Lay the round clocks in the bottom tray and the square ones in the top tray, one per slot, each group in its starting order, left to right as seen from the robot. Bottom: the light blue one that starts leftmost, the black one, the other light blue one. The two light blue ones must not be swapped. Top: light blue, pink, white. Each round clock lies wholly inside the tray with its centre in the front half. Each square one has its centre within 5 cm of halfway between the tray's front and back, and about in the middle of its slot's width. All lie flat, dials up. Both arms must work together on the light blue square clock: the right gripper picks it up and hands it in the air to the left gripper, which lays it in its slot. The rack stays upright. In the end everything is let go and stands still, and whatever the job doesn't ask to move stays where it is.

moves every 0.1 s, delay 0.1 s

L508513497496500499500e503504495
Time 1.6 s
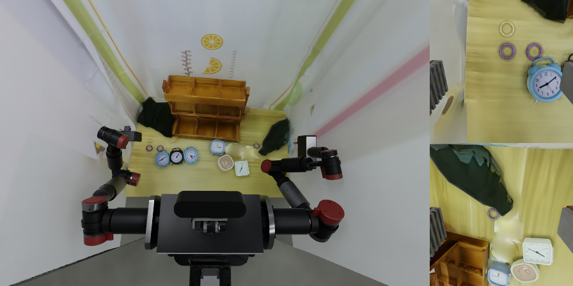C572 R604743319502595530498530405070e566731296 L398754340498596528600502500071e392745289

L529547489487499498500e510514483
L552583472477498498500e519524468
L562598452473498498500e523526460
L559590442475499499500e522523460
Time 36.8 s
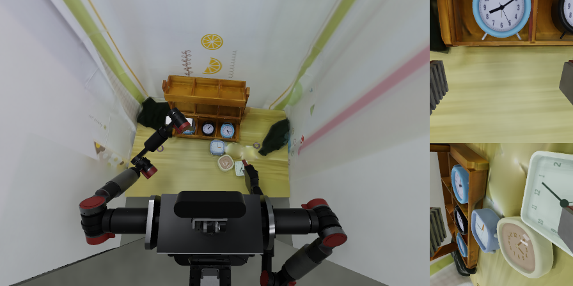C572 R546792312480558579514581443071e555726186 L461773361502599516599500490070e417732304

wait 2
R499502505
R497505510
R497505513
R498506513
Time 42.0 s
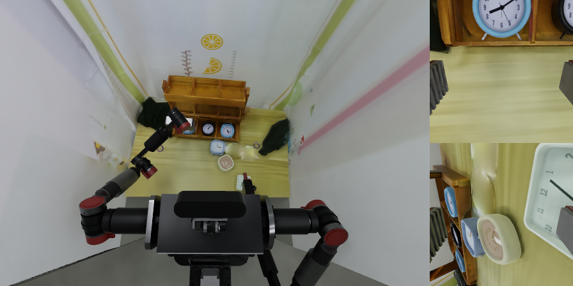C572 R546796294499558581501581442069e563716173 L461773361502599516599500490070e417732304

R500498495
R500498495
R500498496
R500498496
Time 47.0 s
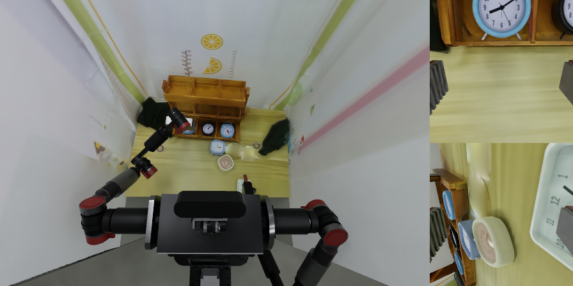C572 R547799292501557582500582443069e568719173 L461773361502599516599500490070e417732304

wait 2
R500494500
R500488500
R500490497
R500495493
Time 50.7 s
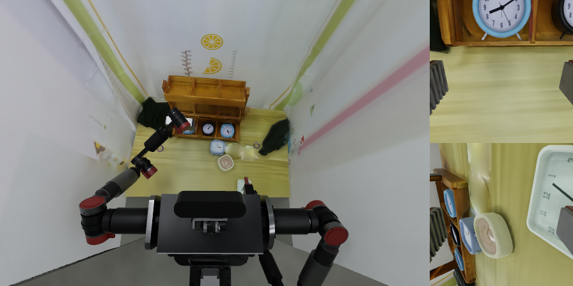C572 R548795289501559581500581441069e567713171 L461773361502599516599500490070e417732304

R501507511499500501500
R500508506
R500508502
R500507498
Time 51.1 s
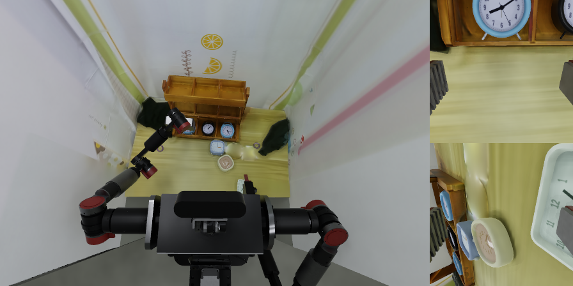C572 R548798292500559581499580441069e565716173 L461773361502599516599500490070e417732304

R500505497
R499503492
R498502487
R498502484
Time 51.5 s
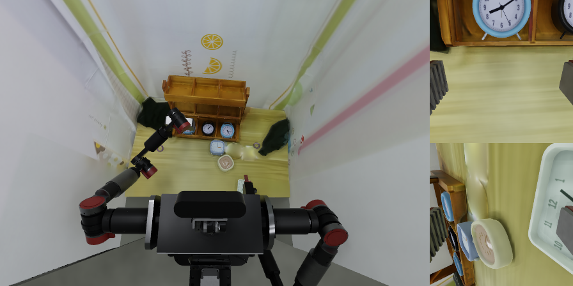C572 R548799291501558582499582442069e567718173 L461773361502599516599500490070e417732304

R498501484
R500500500500500500500
R500500500500500500500
R500503493
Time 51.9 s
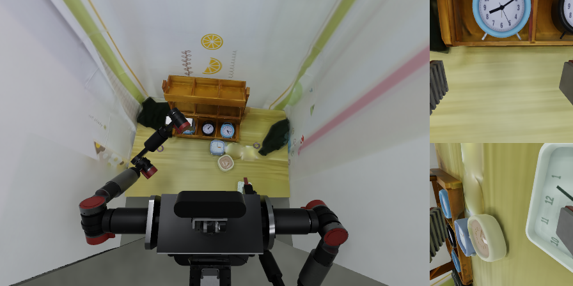C572 R548799288501558581499581442069e570716171 L461773361502599516599500490070e417732304

R500500496
hold
hold
hold
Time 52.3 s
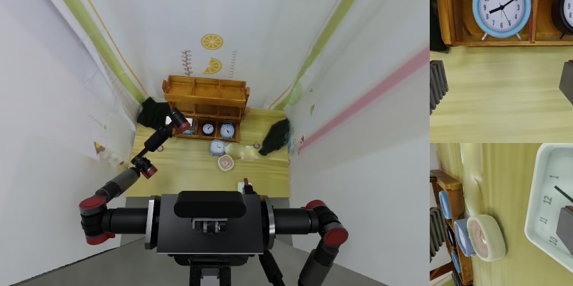C572 R548799287501558581499581442069e570716171 L461773361502599516599500490070e417732304

hold
R500495500
R500489500
R499492496
R499495494
R500497493
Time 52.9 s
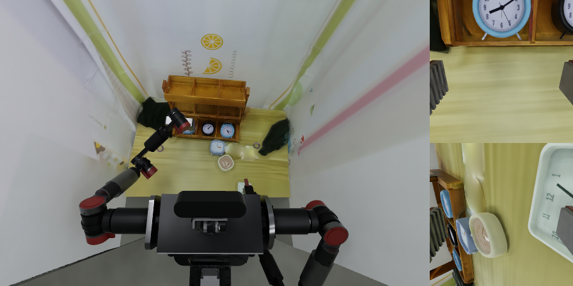C572 R547796285500559581499581441069e569713170 L461773361502599516599500490070e417732304

R500497494
R500497495
R500498495
R500498496
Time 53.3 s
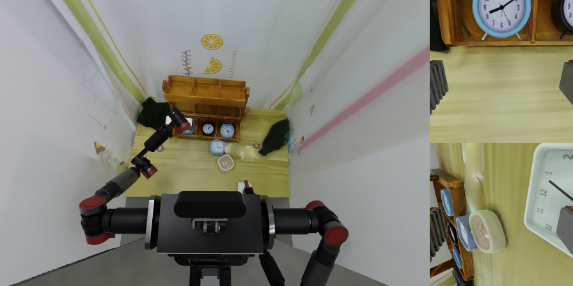C572 R547795283500559580499580441069e571711168 L461773361502599516599500490070e417732304

R500498496
R500498496
R500499497
R500499498
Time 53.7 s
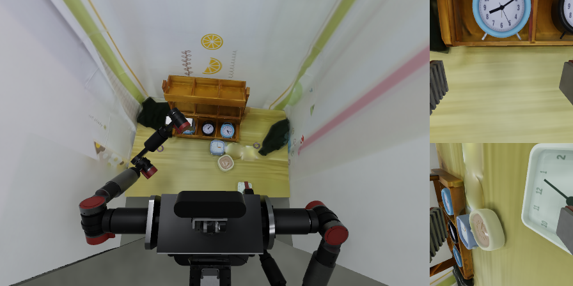C572 R547794281500559580499580441069e572710167 L461773361502599516599500490070e417732304

R500499497
R500499497
R500499498
R500499498
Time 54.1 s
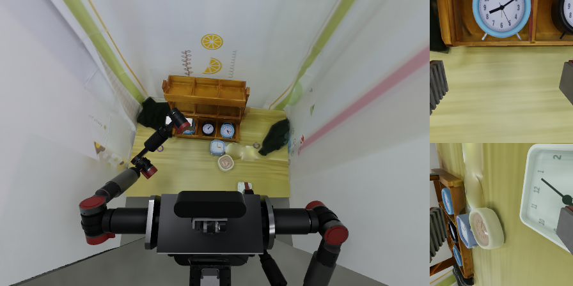C572 R547794280501559580499580441069e572709167 L461773361502599516599500490070e417732304

R500498498
R500498498
R500499498
R499499498
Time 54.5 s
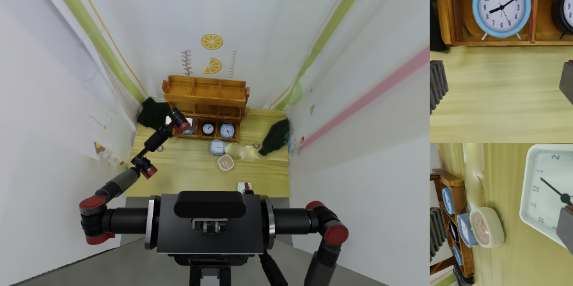C572 R547793280501559580499580441069e573708166 L461773361502599516599500490070e417732304

R499499498
R500499498
R500499498
hold
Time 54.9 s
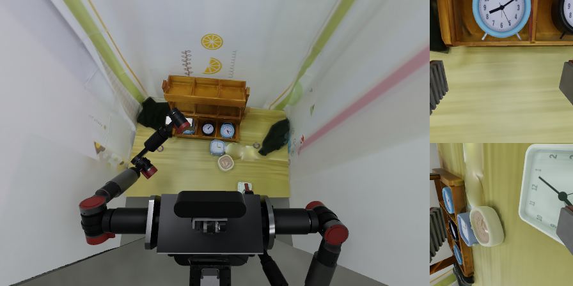C572 R547793279501559580499580441069e573708166 L461773361502599516599500490070e417732304

hold
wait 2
R501503505
R502506510
R503507512
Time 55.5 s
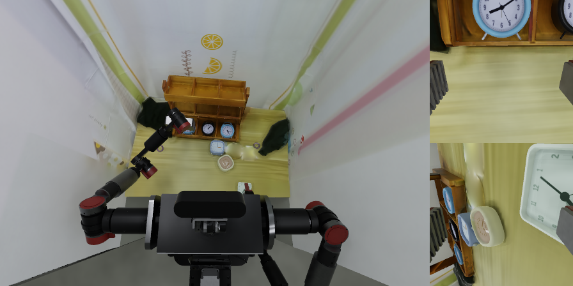C572 R547793280500559581499581441069e573709167 L461773361502599516599500490070e417732304

R502507512
R502507512
R502507512
R502507512
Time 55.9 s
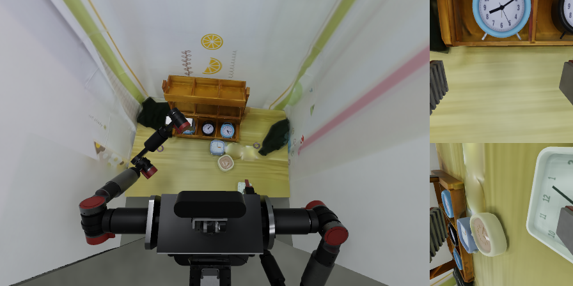C572 R548796285500559581499581441069e570713169 L461773361502599516599500490070e417732304

R501507506
R500508501
R499507498
R499505497
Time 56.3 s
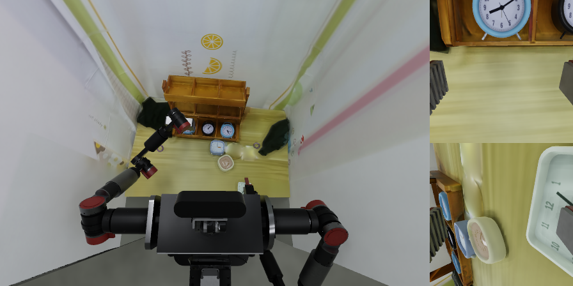C572 R549799288501559581499581441069e570716171 L461773361502599516599500490070e417732304

R498503492
R496502487
R495502486
R496502489
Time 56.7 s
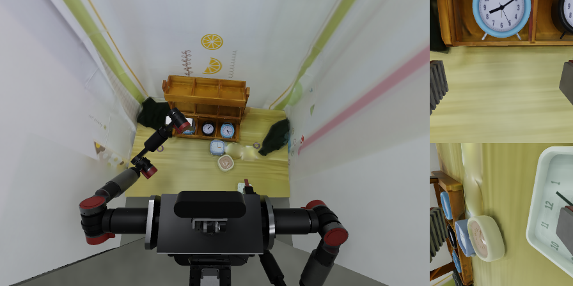C572 R548799285501557582499582443069e572716170 L461773361502599516599500490070e417732304

R498502493
R499502494
R499494496
R499487498
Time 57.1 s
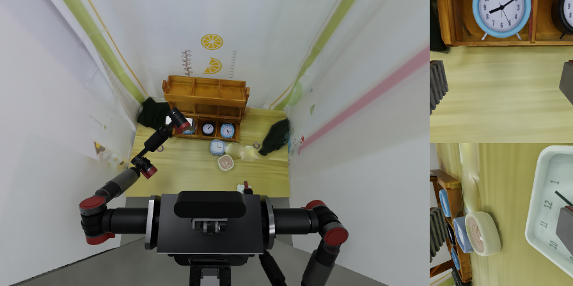C572 R547799282501558581499582442069e574714169 L461773361502599516599500490070e417732304

R499483486
R500480473
R501477464
R500475457
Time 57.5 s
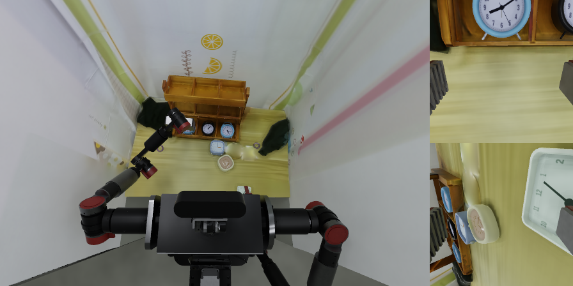C572 R547792273501559581499581441069e576706165 L461773361502599516599500490070e417732304

R499485474
R500497493
hold
hold
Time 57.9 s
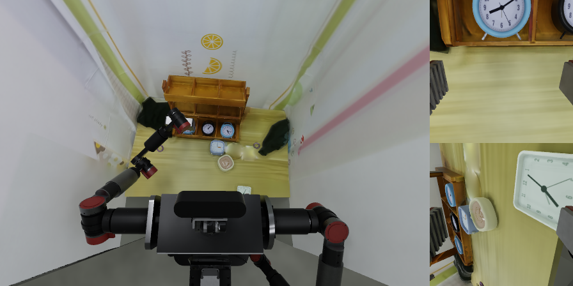C572 R547787265500560580499580440069e582698161 L461773361502599516599500490070e417732304

R501502499501500499500e500502501
R505508499502501497500e499506502
R511515498503502495500e498512503
R516519498504503493500e497516505
R518523498506503492500e495520507
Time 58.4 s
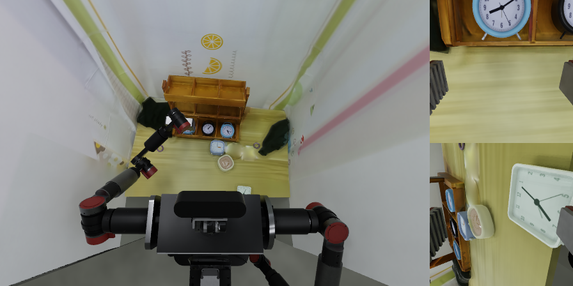C572 R550791264505556582502582443069e581702163 L461773361502599516599500490070e417732304

R519524498508503492500e494524509
R517523499509503491500e493527511
R513522499510502493500e492528514
R509519500512500495500e492528515
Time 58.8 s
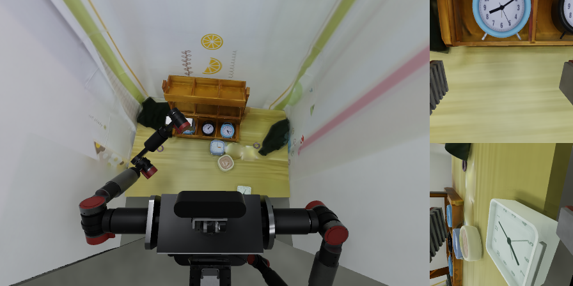C572 R558801263516545588510588453069e579712167 L461773361502599516599500490070e417732304

R503516499512499497500e493528517
R497513499512497499500e492528519
R491510499512496502500e493525519
R486508498511495504500e493525520
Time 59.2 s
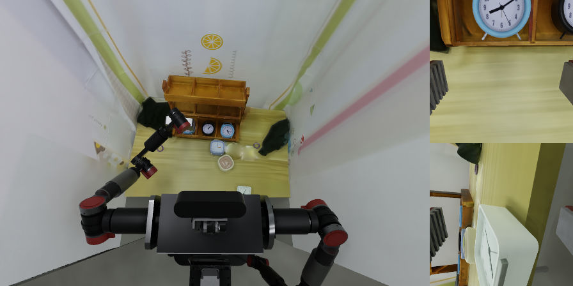C572 R558808262515528595513595470069e576724174 L461773361502599516599500490070e417732304

R483505498510495505500e493522520
R483503497509495506500e494519518
R483501497507495507500e495516516
R485500498505496507500e496512513
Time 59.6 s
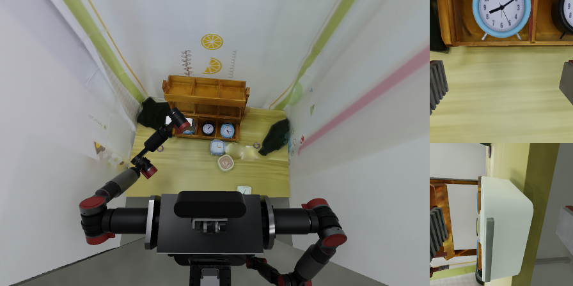C572 R552810261506515599506599485069e573733182 L461773361502599516599500490070e417732304

R488499498504497505500e496509510
R493499499503498503500e498506507
R498500500e499502502
hold
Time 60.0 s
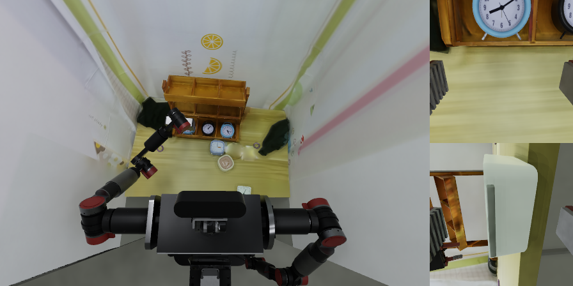C572 R547810260501510600500600490069e572737186 L461773361502599516599500490070e417732304

hold
hold
hold
R499500506
R498501512
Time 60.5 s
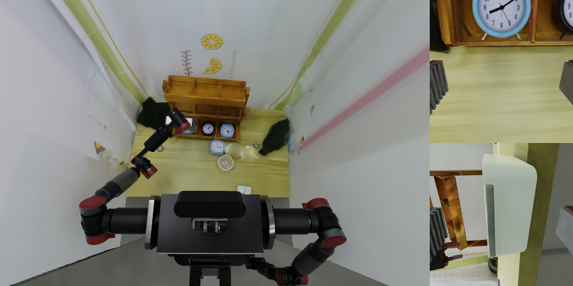C572 R547810260501510600500600490069e572737186 L461773361502599516599500490070e417732304

R497502513
R497502513
R498501514499500500500
R499501510
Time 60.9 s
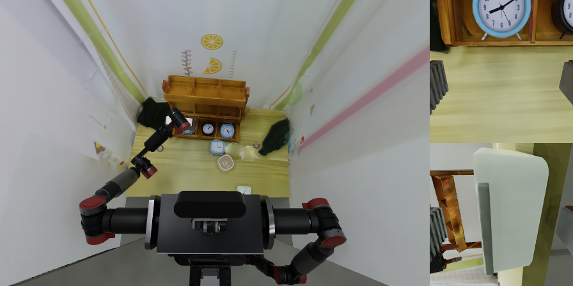C572 R546811266501510600500600490069e571738187 L461773361502599516599500490070e417732304

R499501505
R500500504
R500500503
hold
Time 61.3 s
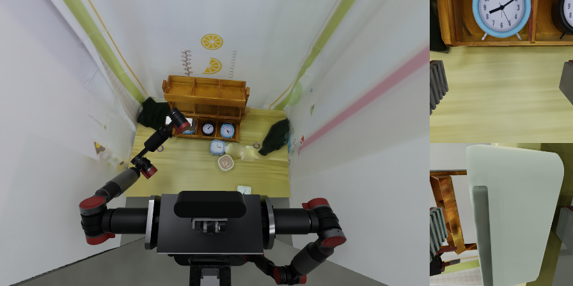C572 R546811268501510599500599490069e571737187 L461773361502599516599500490070e417732304

R500500500500500500486
R500499499500500500486
R500499499500500500480
R500499500500500500484
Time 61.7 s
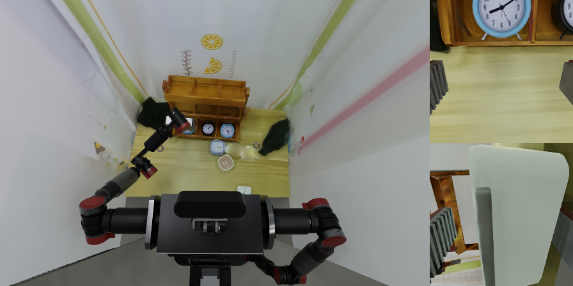C572 R546811269501510599500599490054e571737187 L461773361502599516599500490070e417732304

R500499500500500500472
R500500500500500500477
R500500500500500500487
R500500500500500500489
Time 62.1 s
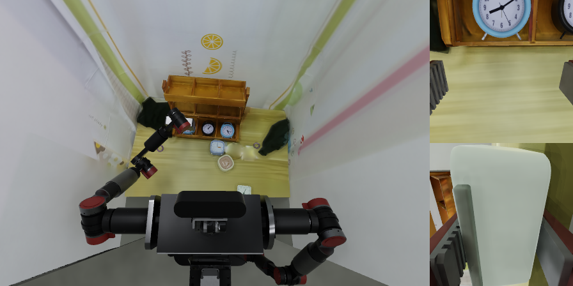C572 R546810269501510599500599490034e571737186 L461773361502599516599500490070e417732304

R500500500500500500489
R500500500500500500489
R500491501
R500482501
R500473513
R500465527
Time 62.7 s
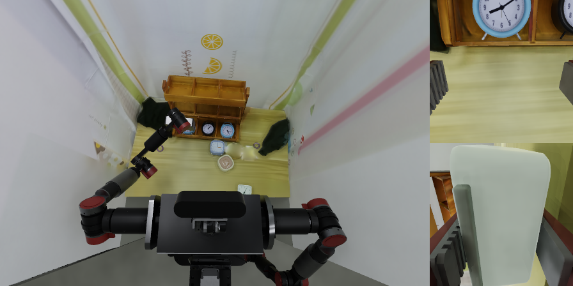C572 R546806270501511599500599489034e571733183 L461773361502599516599500490070e417732304

R500480515
R500496502
hold
hold
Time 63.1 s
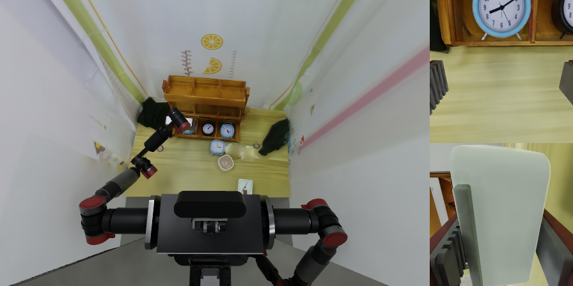C572 R546798276501511599500599489034e570727178 L461773361502599516599500490070e417732304

hold
R505483514
R510465529498500500490
R513463531497500500490
R514462532498500501490
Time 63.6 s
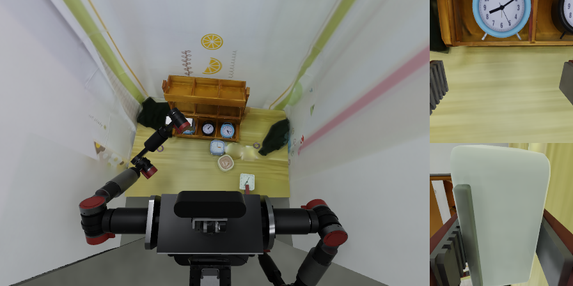C572 R549789284501512599500599488034e571723175 L461773361502599516599500490070e417732304

R515462533498499501490
R516463534498499500490
R516464535498499500490
R516463536498499501490
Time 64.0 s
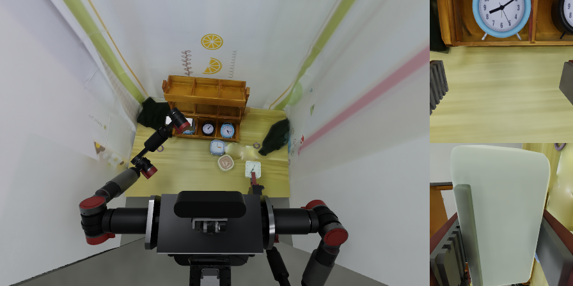C572 R556773299500515599499599485034e575719171 L461773361502599516599500490070e417732304

R516464536
R515467535498499500490
R515464537498498500490
R514466537498498501490
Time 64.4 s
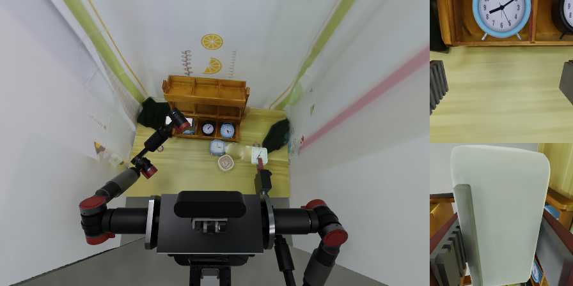C572 R562758314498519598499598481034e579725174 L461773361502599516599500490070e417732304

R513464539499498501490
R512464539499497500490
R509466537498497500490
R507461539500497500490
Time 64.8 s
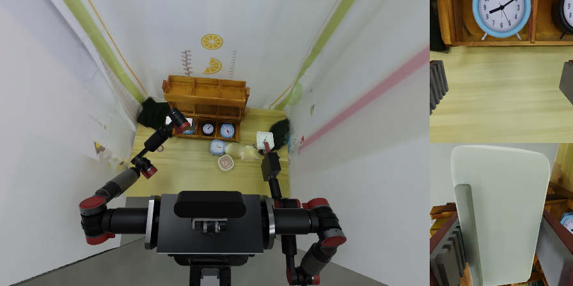C572 R568744330494522597499598478034e584742190 L461773361502599516599500490070e417732304

R504460540500496501490
R501460540499496501490
R495458538500496501490
R491461536499495501490
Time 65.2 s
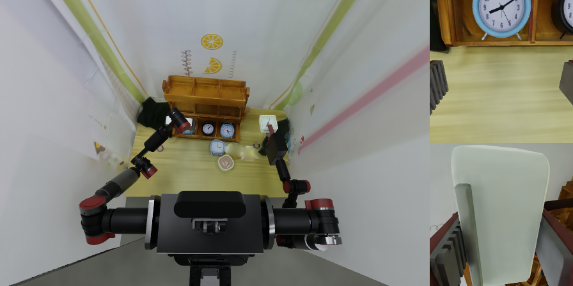C572 R569728347488524596500597476034e581757222 L461773361502599516599500490070e417732304

R486459536500495501490
R481459534500495501490
R475460530500495500490
R471460528500495500490
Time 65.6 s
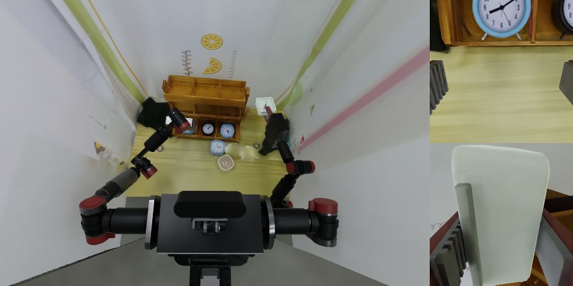C572 R563712362481525595501597475034e572756258 L461773361502599516599500490070e417732304

R467462525499494501490
R464463522499494501490
R462467518499494500490
R459467516500494500490
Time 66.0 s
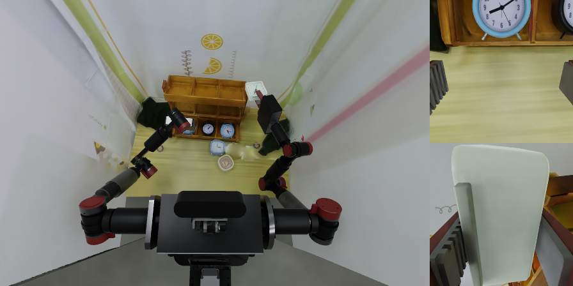C572 R548697372473527592503596473034e564744280 L461773361502599516599500490070e417732304

R476480509500497500490
R494494502
hold
hold
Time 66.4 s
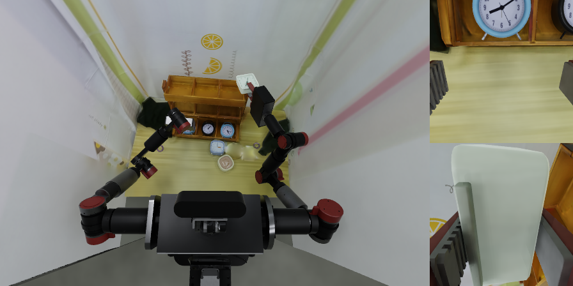C572 R540690375469527591504596473034e560737287 L461773361502599516599500490070e417732304

hold
R499504503498500501490e499499501
R494514511493502502490e495494503
R487525518486505503490e490489506
R481533521482507502490e486483508
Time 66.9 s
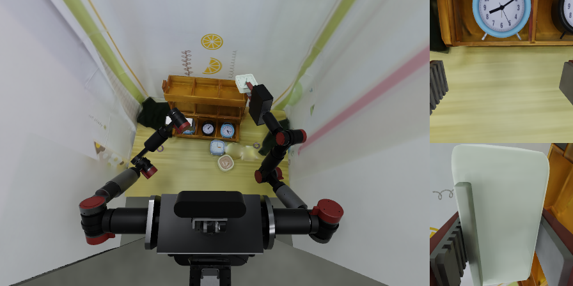C572 R539695379471534590501594465034e558736288 L461773361502599516599500490070e417732304

R479537520481508500490e484482508
R480536515482509499490e484481506
R484530510486509497490e486483505
R487523505489508496490e488486503
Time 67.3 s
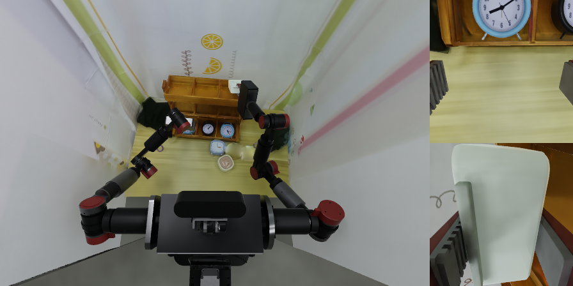C572 R531710386482557580494581441034e552729291 L461773361502599516599500490070e417732304

R493513502494505497490e493491502
R497505501e498497501
hold
hold
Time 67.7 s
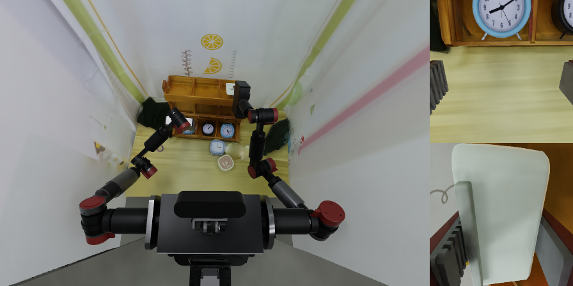C572 R528716387489564576493576435034e549725292 L461773361502599516599500490070e417732304

hold
hold
R500498501500500500514
R500498502500500500506
R500497502500500500506
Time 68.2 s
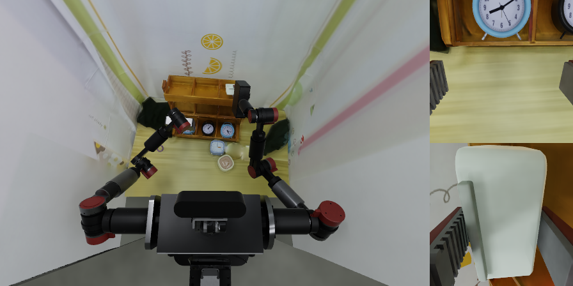C572 R528715388489563576493576436040e549725292 L461773361502599516599500490070e417732304

R500497502
R500498501
hold
R501497496
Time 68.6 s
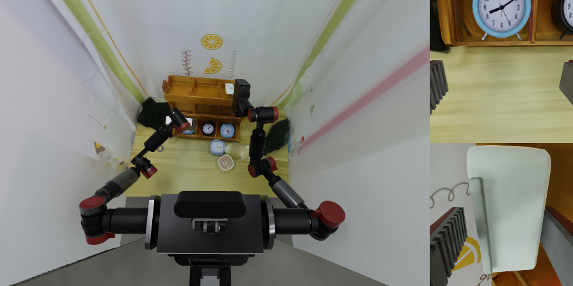C572 R528714388489563577493576436044e549724293 L461773361502599516599500490070e417732304

R502494492
R501493491
R501493491e503499504
R501492491e504499504
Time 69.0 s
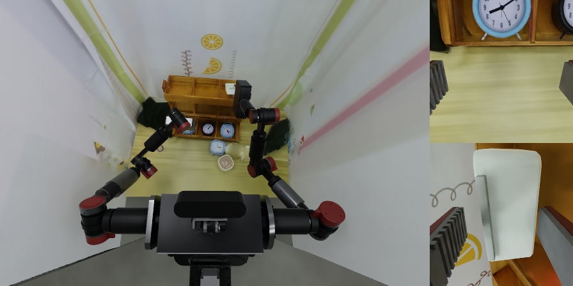C572 R528712385489564576493576436044e549724293 L461773361502599516599500490070e417732304

R502492492
R502487489
R503483487
R504472484500500500525
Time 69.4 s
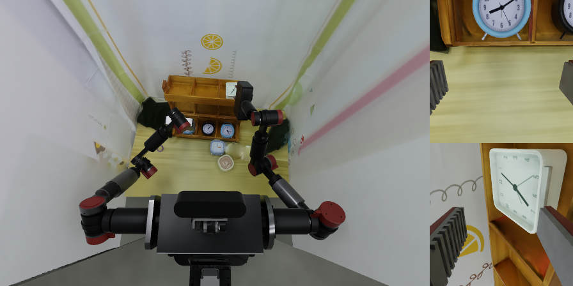C572 R529707381489564576493576436044e549722294 L461773361502599516599500490070e417732304

R506463482500500500525
R503476489500500500516
R500493497
hold
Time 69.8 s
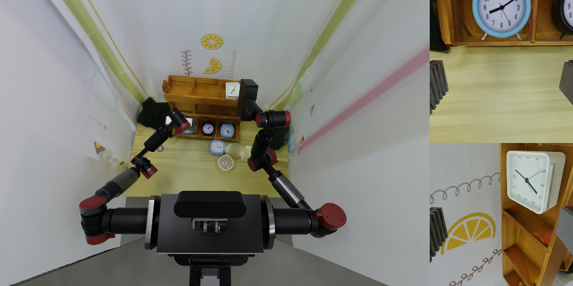C572 R531696376489563577493577436069e548715298 L461773361502599516599500490070e417732304

hold
hold
R499508498e500507495
R496526492e499523483
R492544484500500499500e497539468
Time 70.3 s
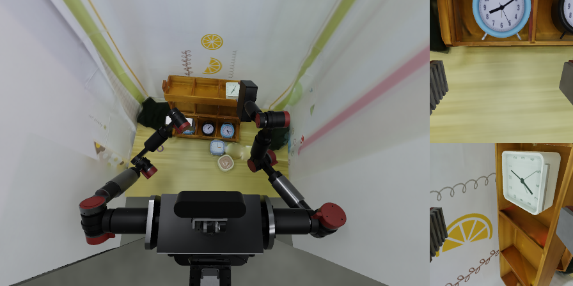C572 R530700375489564576493576436069e548718295 L461773361502599516599500490070e417732304

R487555474500499498500e497546456
R485552468e497543449
R486541469500498500500e497533453
R490526478e498519469
